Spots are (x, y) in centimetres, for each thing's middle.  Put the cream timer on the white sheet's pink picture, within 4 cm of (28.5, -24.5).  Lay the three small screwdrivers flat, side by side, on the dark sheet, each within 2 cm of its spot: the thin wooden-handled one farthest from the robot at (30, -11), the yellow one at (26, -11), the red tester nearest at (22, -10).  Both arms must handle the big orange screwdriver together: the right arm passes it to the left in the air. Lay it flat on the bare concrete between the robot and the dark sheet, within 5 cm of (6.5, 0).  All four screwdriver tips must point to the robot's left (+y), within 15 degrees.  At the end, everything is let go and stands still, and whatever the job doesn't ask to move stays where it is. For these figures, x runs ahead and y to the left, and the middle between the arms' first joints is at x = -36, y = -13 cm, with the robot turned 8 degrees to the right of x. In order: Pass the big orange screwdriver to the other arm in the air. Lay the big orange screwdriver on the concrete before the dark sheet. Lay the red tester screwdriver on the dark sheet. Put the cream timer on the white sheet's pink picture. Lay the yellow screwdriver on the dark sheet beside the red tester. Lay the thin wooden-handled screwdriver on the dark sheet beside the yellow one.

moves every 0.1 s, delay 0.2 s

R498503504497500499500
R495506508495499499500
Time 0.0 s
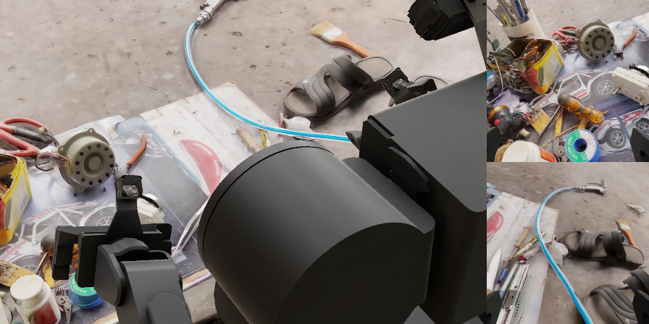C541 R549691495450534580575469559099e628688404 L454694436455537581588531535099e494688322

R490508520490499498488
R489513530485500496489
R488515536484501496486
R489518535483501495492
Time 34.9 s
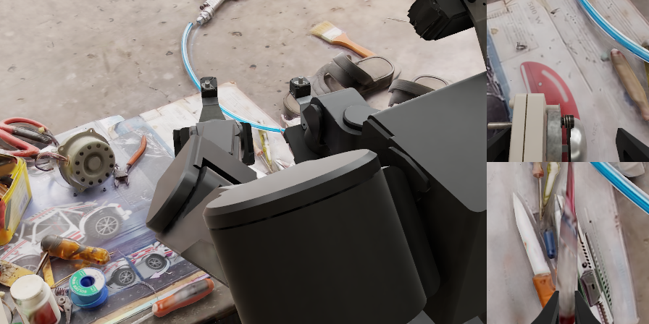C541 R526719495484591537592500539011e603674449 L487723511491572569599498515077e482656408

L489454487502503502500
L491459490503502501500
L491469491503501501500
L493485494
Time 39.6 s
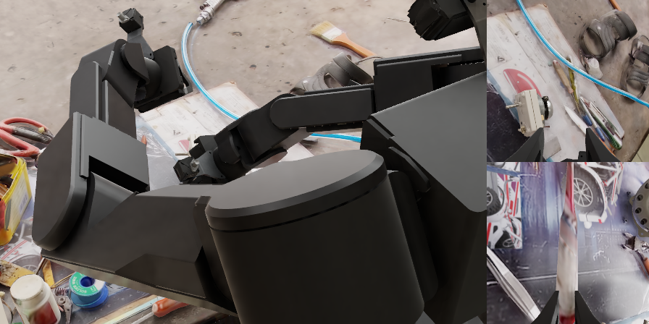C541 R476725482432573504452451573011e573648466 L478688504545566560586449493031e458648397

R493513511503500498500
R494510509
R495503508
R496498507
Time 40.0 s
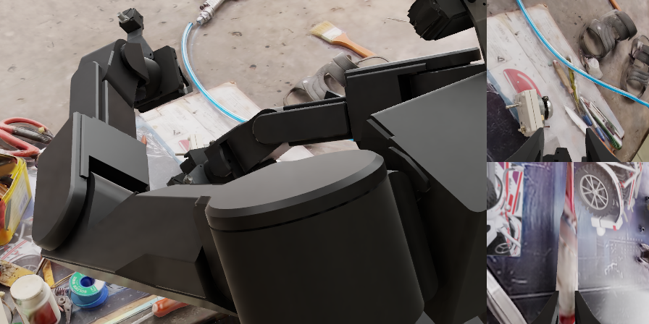C541 R474731483433574504450451571011e564648463 L478688504545566560586449493031e458648397

R498495506502501500520
R498492505502501500520
R497490503501500500514
R499490501
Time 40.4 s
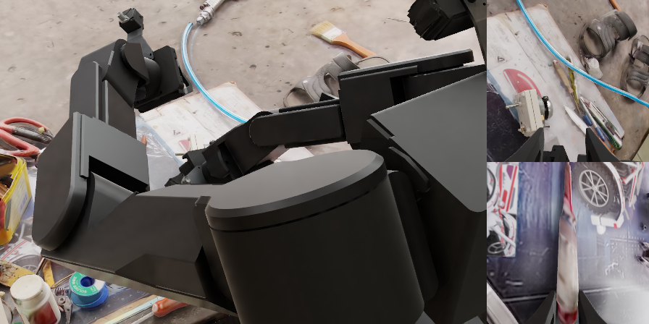C541 R473731484433574506451450571028e563648462 L478688504545566560586449493031e458648397

R502483503
R505477504
R505477505500503504500
R502480505499507505500
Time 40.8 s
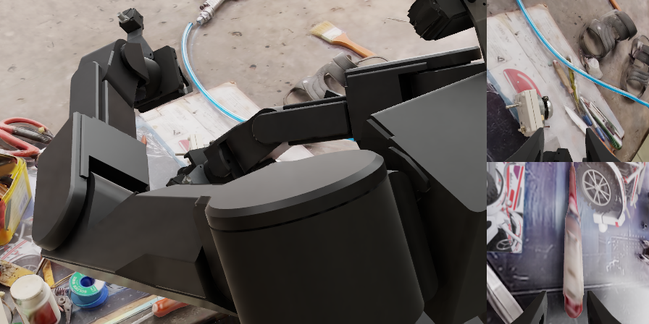C541 R476729483435576505449452571030e567648464 L478688504545566560586449493031e458648397

R504481501497512506500
R510485497495516506500
R516488494494517506500e539526493
R515487496494517506500e535525490
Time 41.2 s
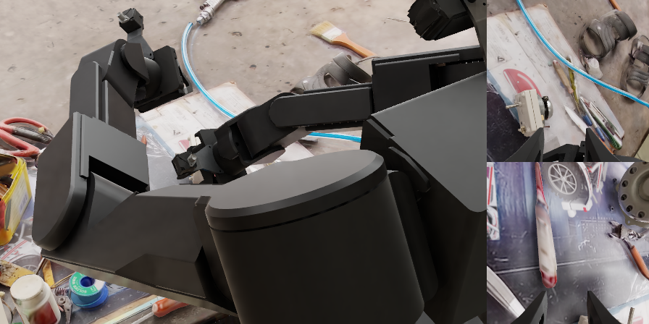C541 R479722487433572516466451580030e578651466 L478688504545566560586449493031e458648397

R510482497494517508500
R510480498495517508500
R511485502495518507500
R512491504495518507500
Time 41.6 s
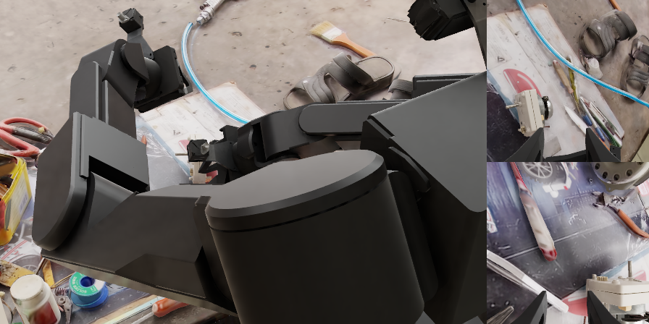C541 R486718488434569529492455589030e590659463 L478688504545566560586449493031e458648397

R510497508495518506500
R510499512494518506500
R510500515495518506500
R509501513495519506500
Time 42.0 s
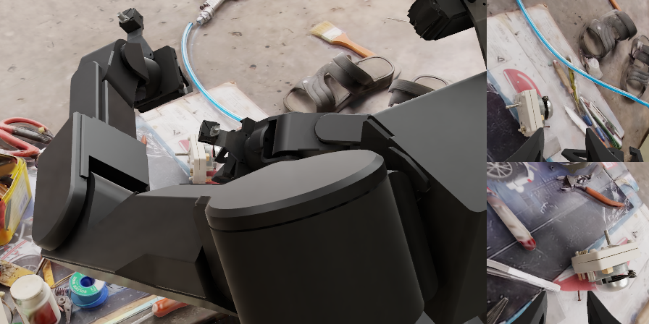C541 R492717492438567541519462590030e595665459 L478688504545566560586449493031e458648397

R506502509494518506500
R503502507494517506500
R504502510494518506500
R507504512494519505500
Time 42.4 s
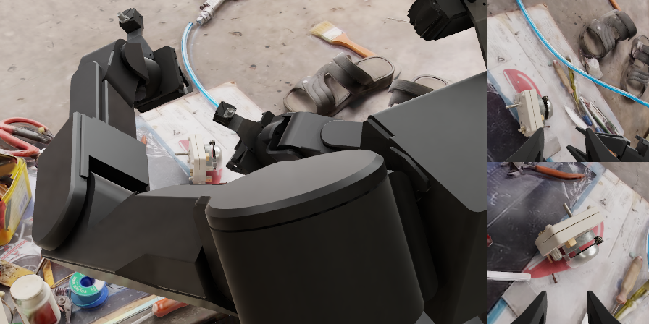C541 R497717498446565553545469584030e596669454 L478688504545566560586449493031e458648397

R509508512494519504500
R509509511493519505500
R509508511493520505500e485511484
R509508512494519505500
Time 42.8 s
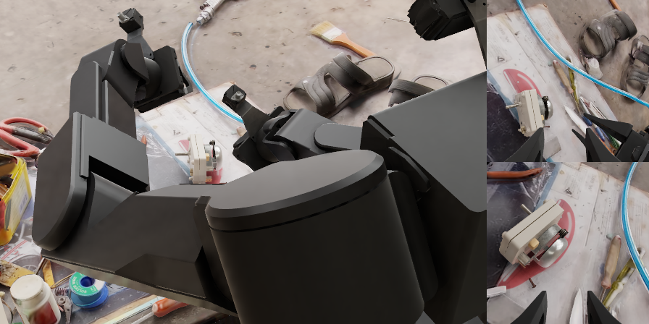C541 R501717504456566562568479570030e593673450 L478688504545566560586449493031e458648397

R509508511494519505500
R510509512493519504500
R510509512493519504500
R508507513494519505500
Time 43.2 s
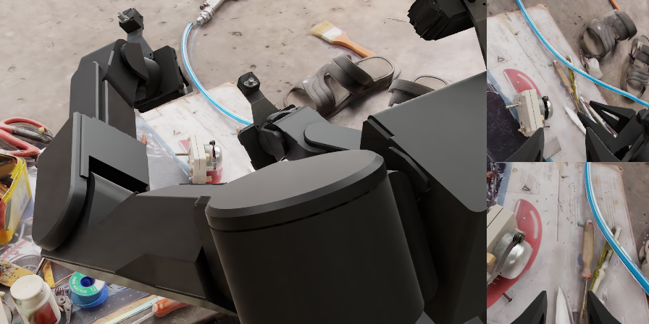C541 R506719510470568567585488551030e588675446 L478688504545566560586449493031e458648397

R506506514495517505496
R503505515496513504500
R501503515498510503500
R500502512498508502500
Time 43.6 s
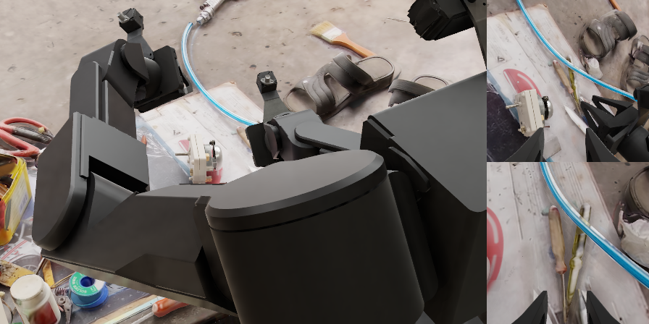C541 R511723514481571567595496531026e583676444 L478688504545566560586449493031e458648397

R498502506498505501500
R496500506498504501500
R496499507499504502500
R497499508499504502500
